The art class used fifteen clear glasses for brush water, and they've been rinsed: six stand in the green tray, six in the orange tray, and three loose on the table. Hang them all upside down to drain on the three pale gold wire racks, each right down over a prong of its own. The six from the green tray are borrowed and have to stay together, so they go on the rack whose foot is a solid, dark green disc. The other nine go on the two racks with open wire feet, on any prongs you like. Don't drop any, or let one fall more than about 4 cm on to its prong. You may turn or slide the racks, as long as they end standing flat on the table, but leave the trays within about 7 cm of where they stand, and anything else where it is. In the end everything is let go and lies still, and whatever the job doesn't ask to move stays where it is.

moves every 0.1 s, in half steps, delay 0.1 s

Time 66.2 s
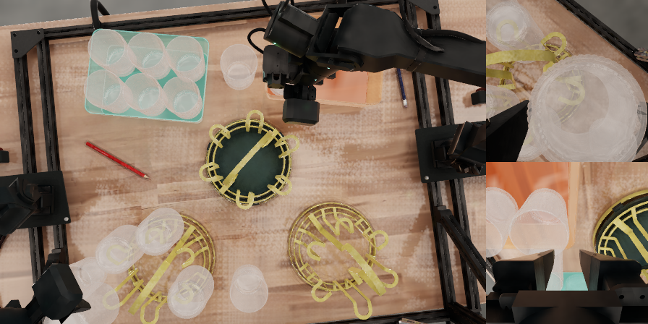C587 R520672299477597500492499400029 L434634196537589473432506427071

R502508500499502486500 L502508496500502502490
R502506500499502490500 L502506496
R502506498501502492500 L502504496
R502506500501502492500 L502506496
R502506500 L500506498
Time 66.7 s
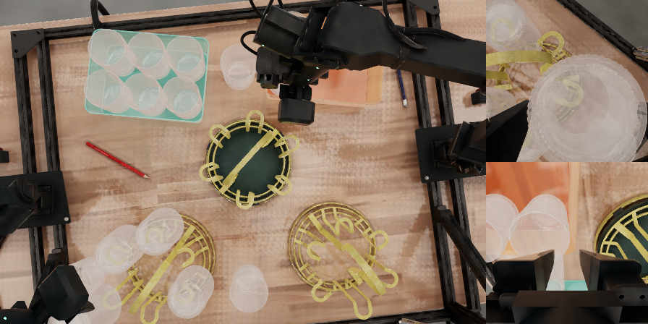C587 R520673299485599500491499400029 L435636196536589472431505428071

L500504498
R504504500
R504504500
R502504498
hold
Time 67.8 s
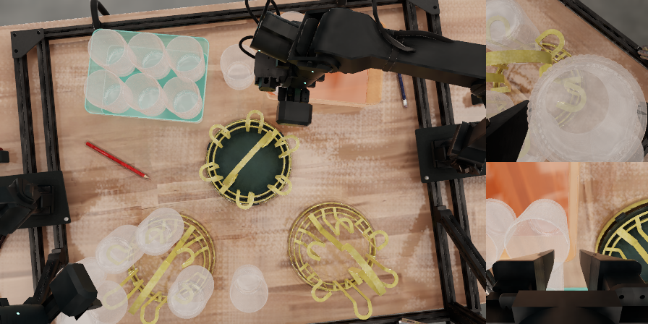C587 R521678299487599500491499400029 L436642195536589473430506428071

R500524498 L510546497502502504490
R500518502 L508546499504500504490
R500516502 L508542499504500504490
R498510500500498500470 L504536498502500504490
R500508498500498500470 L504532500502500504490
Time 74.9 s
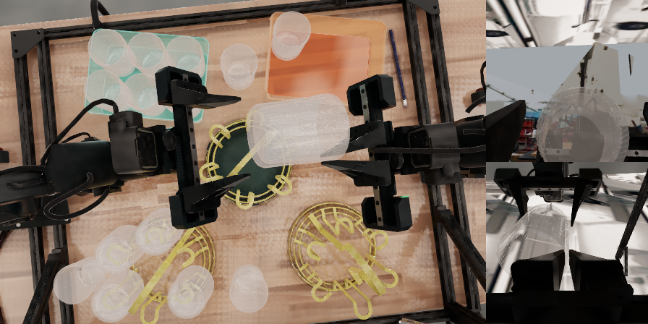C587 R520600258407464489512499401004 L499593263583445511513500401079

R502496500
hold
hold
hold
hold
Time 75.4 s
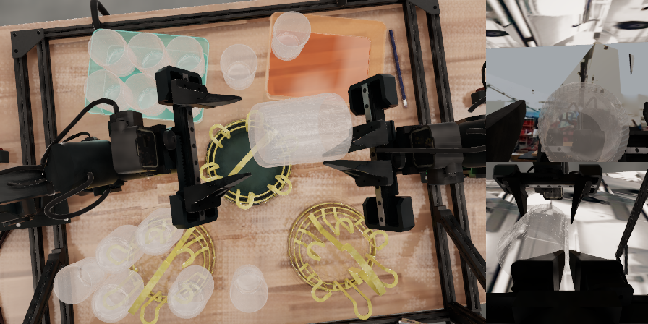C587 R521599258408463489512499401004 L499593263583445511513500401079

L506500501500500502500
L512500501498498502500
L516500499
L516502499500496502500
L516502501
L516504501
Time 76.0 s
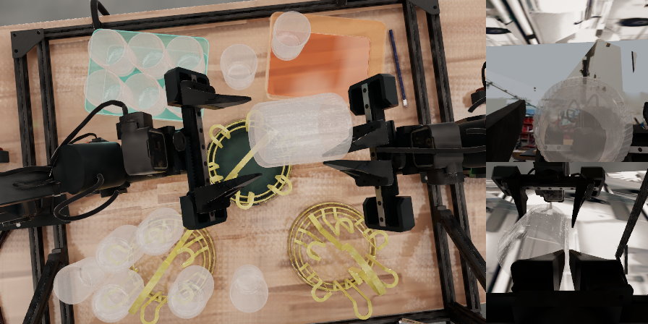C587 R521599258408463489512499401004 L502594263583446512515500401079

L514504503
L512504503
L510500503
L508500501
L508500501
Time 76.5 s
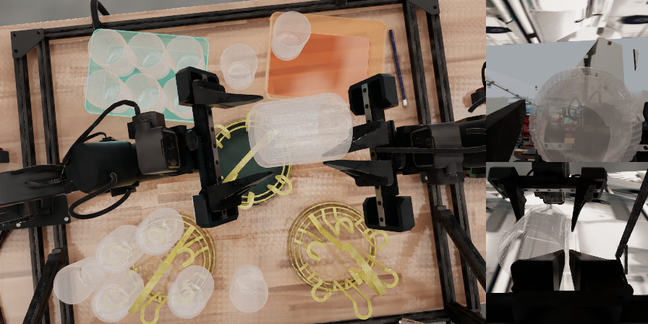C587 R521599258408463489512499401004 L505594264584447513515501401079

L510502501
L506502501
L504502500500500498478
L502500502500500498478
L500500500500500500486
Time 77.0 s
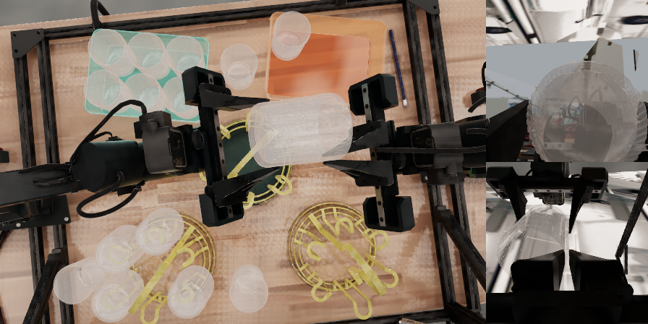C587 R521599258408463489512499401004 L507595264583446513515501401071

L500500500500500500487
L500500500500500500487
hold
R500500500500500500526
R502500500500500500526
R510506501500500498520 L496498500
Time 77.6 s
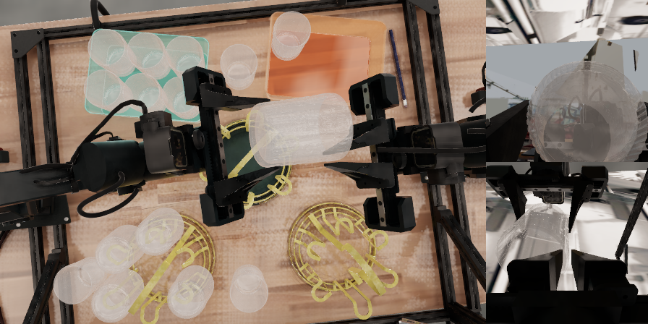C587 R521599258408462489512499401017 L507595264584446513515501401070

R520510504 L492496499
R534518507 L489498493
R543524512 L485500489500500502490
R532544527501500490500 L492510473499500510490
R521558538502500482500 L502520460497502516490
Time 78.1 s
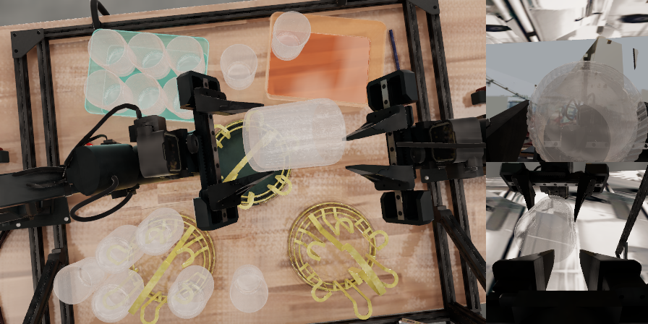C587 R528602260408463490511499401029 L505596262585448513515500401070

R510542527501500486500 L505518470497500512490
R499542528501502484500 L511520471497500512490
R493550537502502480500 L517524463497500516490
R490558543500502478500 L522528458496502518490
R488556543500500478500 L524528458498500518490
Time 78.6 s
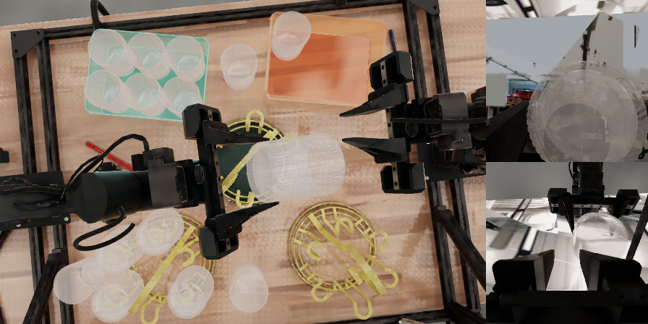C587 R530613269403477491510498400029 L508602253591461513514500401070

R486558547500502474500 L524526458496500520490
R486552541500502476500 L521524462496500518490
R486548539500502478500 L524524460496500518490
R486552547500502476500 L526524458496500520490
R488542539502502478500 L521522464496500518490
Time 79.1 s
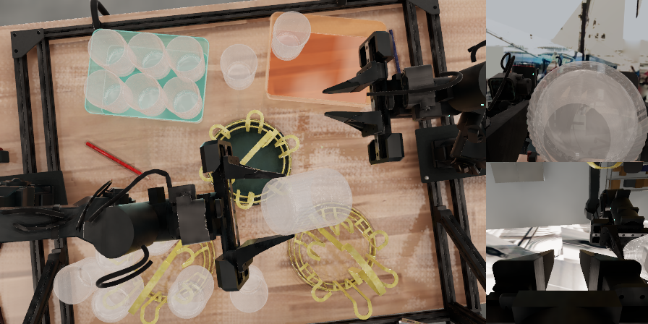C587 R527626281400496493507496400029 L514610242596477514514500401070

R488544539500502476500 L519520464496502518490
R488550547500502474500 L522522458496502522490
R491540537500500480500 L517518465496500518490
R493538537500502478500 L517520465496500520490
R490544545501502472500 L520522460496500522490
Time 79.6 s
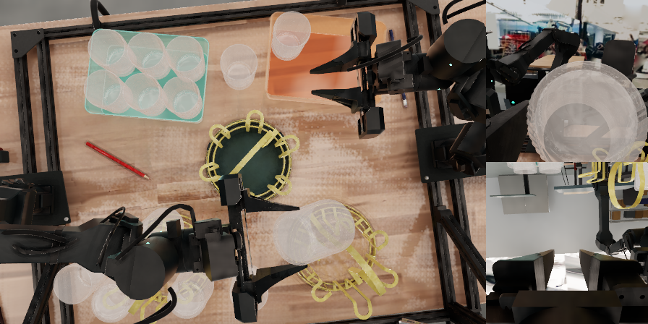C587 R524637291401515494505495400029 L519616232599494513513500401070

R493534536500502480500 L515516467497500516490
R495534534500502480500 L515514469496500518490
R494542544499502472500 L517516463496500524490
R493546552501502466500 L518522453494500528490
R494544550501504468500 L518522453494502528490
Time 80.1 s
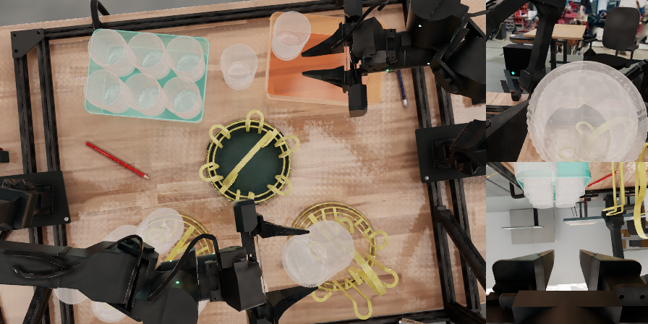C587 R523646302407537496502494400029 L523621223598514513513499401070

R494544546501504468500 L518518457494500528490
R496542544499504468500 L516518459496500528490
R496540540499504468500 L514516461496502528490
R499540536499504468500 L513516463495502530490
R499540532501504466500 L511514467494500528490
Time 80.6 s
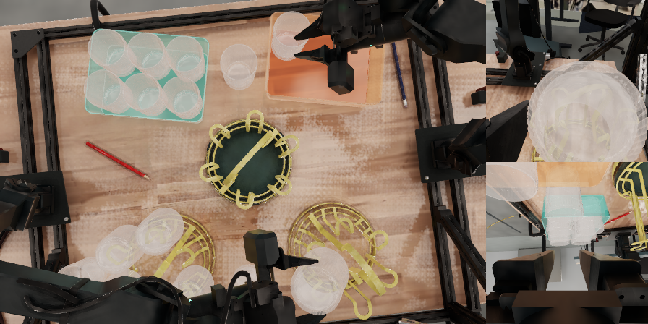C587 R522657312421561499497494400029 L527627212592539512513499401070

R499538528501502466500 L509514467494500526490
R498536524499504466500 L509514471496500522490
R498536520499504468500 L510512475497500516490
R499534516499504468500 L510512479497500508490
R501530512499504470500 L508510481
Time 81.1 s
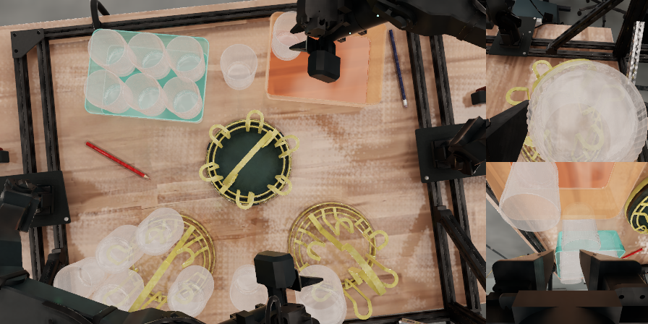C587 R522666319441581501493496400029 L530631205583555510514497401070

R501518506500502480500 L505504486
R500516502500502480500 L505504490
R500518504498502478500 L505504492
R502518502500502480500 L505504494
R502514502499502484500 L504504496
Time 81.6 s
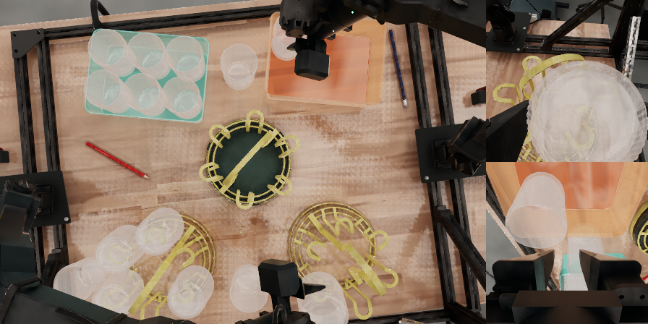C587 R522670320459591502492498400029 L531634201582556510513497401070

R502514500499502484500 L502502496
R502512500499502484500 L504504496
R500508500499502490500
R500508500499500490500 L502502498
R500512500499500490500 L502500498
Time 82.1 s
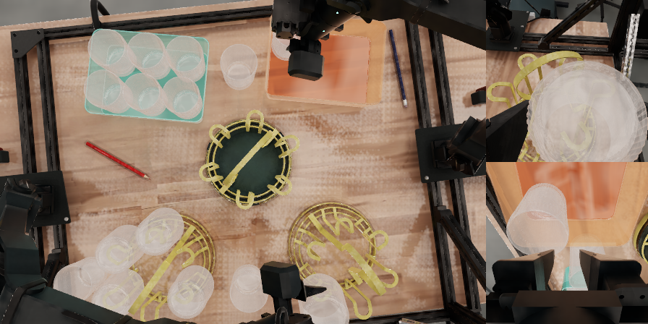C587 R522673321469595502490499400029 L532635200582556509513497401070

R502510498499500492500
R502504500 L502502502
hold
hold
hold
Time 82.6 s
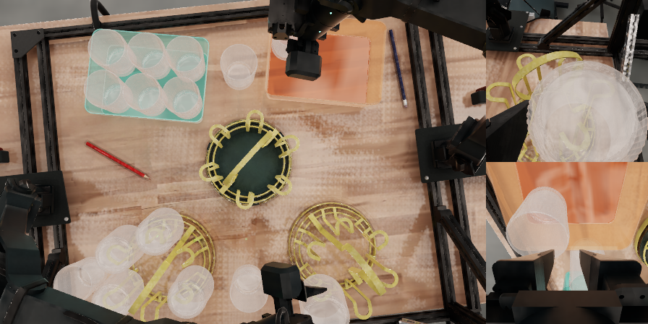C587 R522674321473596502490499400029 L532636200582556509513497401070

hold
R500510500 L504508500500500502490
R500520500 L506520499
R500528498 L510538497502500504490
R500530498 L510550495501500506490
R500528498 L512554495501500508490
R500524500 L510548497501500506490
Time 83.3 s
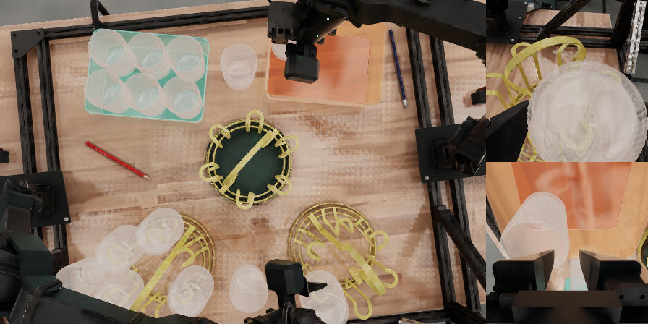C587 R522679321473596502490499401029 L534643200580559510514498401070

R500520500 L508544497501500506490
R500516500 L506542499501500506490
R500510500500500500470 L504538496499500506490
R500508500500500500470 L504534496499500506490
R500506500500500500483 L502522498
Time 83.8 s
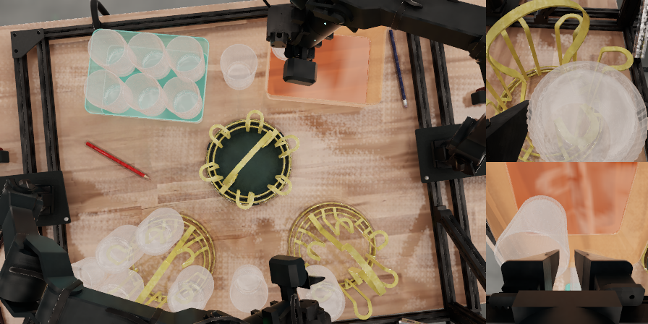C587 R522683321473596502490499401011 L535654199577563511514500401070

R500502496500500500495 L502516498500502504490
R502504498500500498495 L500516498
R500504498500500500495 L500516498
R500502498 L500514498500500502490
L500512498
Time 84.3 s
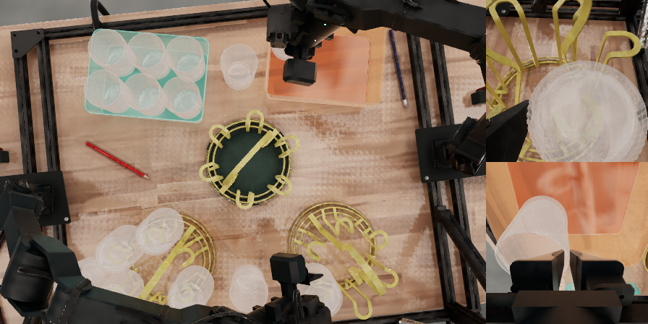C587 R522683321473596503490500401005 L536658199576565510514500401070

L500510498500500502490
R500504498 L500508498
L500508498
L500508500500500502490
L500510500
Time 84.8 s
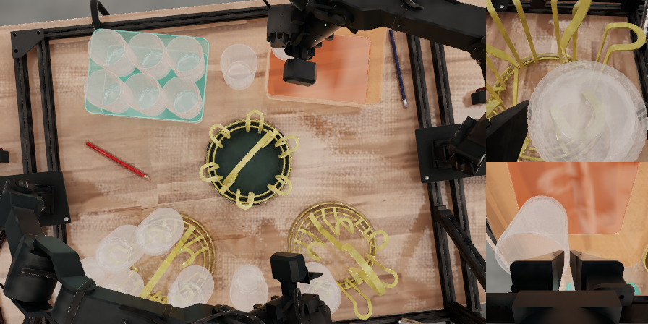C587 R522683321473596503490500401005 L536661199575566510514500401070

L500506498
L500506498
hold
hold
hold
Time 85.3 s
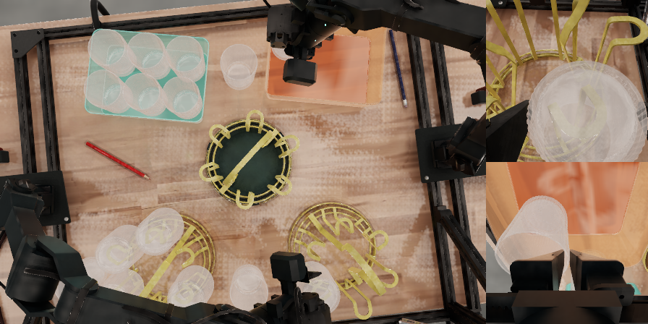C587 R522683321473596503490500401005 L536662199574566510514500401070

hold
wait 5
R502490500 L500500500500500502514
R502476500 L500500500500500502510
R500450498 L498494498500500500508
R500428500 L496496500
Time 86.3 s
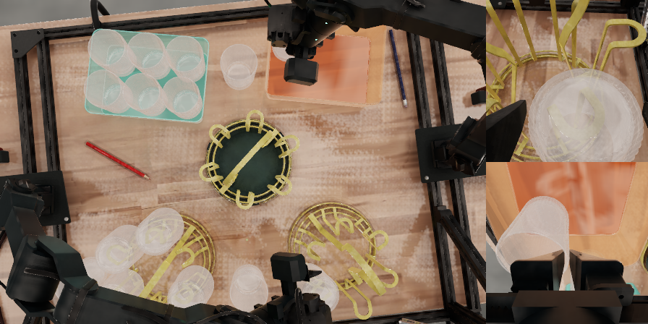C587 R522681321474597502490499401005 L536661199574566510514500401078

R498448502
R500446500 L488482503
R502430500 L479464506
R503416492501498512496 L467452527501500492500
R505422486500498520496 L462448547503500484500
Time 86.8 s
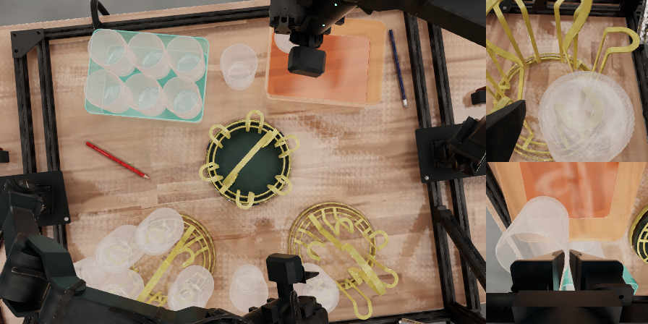C587 R522665320473596502490499401005 L533656200575565510513500401079

R506438478500498524496 L466462563504500480500
R508450475502498526496 L472472566504498478500
R508462475502498524496 L477482558504500480500
R508462473500496526496 L477480556504500480500
R509458467501496530496 L476478562504500478500
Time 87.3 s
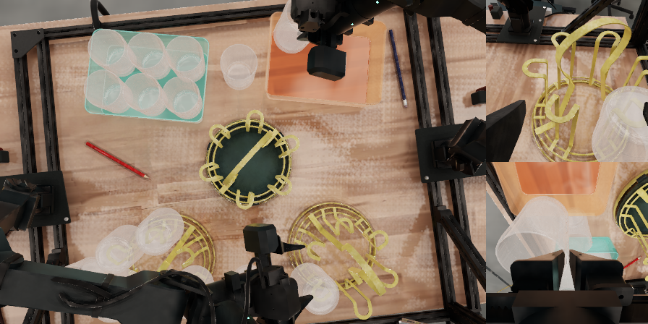C587 R524653315455589501492497400005 L525646214585551512514500401079

R509464469502498526496 L479480554504500480500
R507462468502498526496 L477480552504500478500
R507460464499496528496 L475476556504502476500
R505464470500496526496 L480478548504500480500
R505462468501498528496 L480476546504500480500
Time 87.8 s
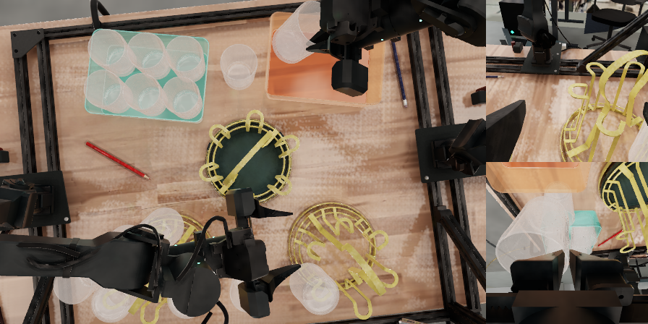C587 R525644306436576499495495400005 L520640229594532513514500401079

R505456462501498530496 L475472550504502476500
R503464468500498524496 L480476542504500482500
R501460466501496528496 L478472542504500480500
R502452458501496534496 L473464550504502474500
R498442452501496538496 L466456565505500468500
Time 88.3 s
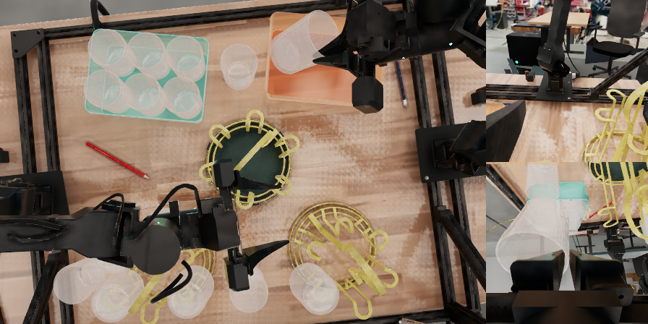C587 R526636298420560498498494400005 L514632240598513514514500401079

R496442453501496538496 L464448563505500468500
R496448459501496536496 L467450557504500472500
R495452463501496532496 L469452551504500476500
R497458470502498526496 L474458544504500480500
R495452467499498530496 L471450550504502478500
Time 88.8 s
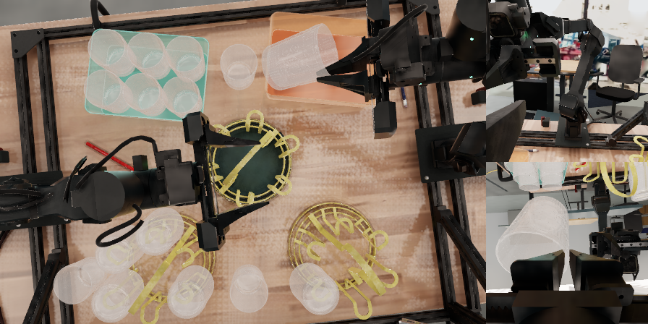C587 R524624288406534495503494400005 L506619255598488514514500401079

R493444461499498536496 L467442557504502472500
R494438457500496540496 L467438557505500468500
R494438457500496540496 L471442552505500470500
R493438461500498540496 L478450542505502470500
R491440461498498540496 L485456537503502470500
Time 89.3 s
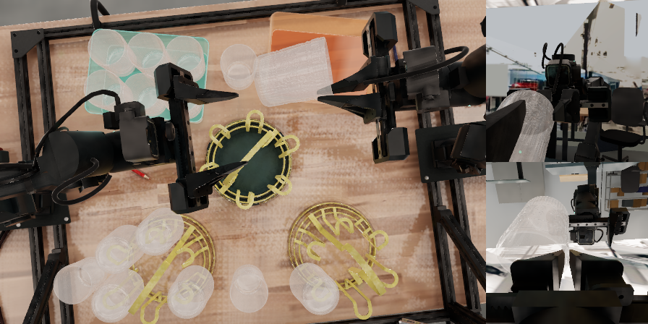C587 R522611278400505493507495400005 L498604268592462512514501401079

R495446465500496540496 L494464528502502474500
R497450468500496540496 L500470522502500480500
R500466480499498532496 L505484512503500490500
R501478488500500522496 L508494505
R502486496501500516496 L506500505
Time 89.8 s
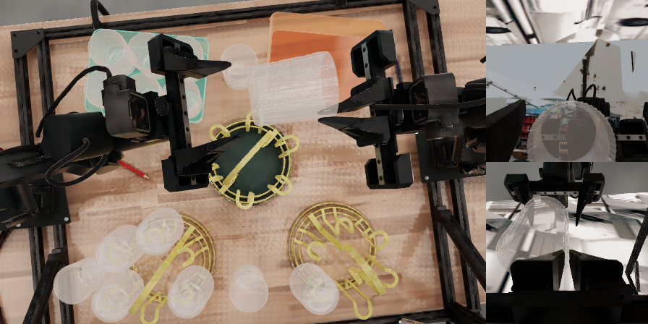C587 R520601270404475490511498401004 L496596274584446511513500401079

R501486494499498514496 L506498505
R503486494499498514496 L506498505498500500500
R503488494499500514496 L506500503
R504488496501500514496 L506502503
R504488498501500510496 L504500502
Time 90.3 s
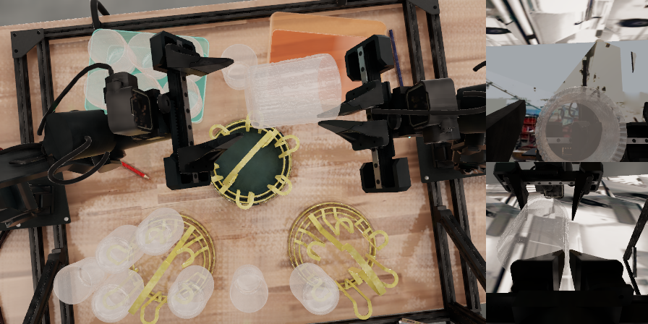C587 R519599269407465490512498401004 L497595274583446511513500401079

R502492500 L504502502
R502496500
R502494498 L504502502
R502494500
R504492500
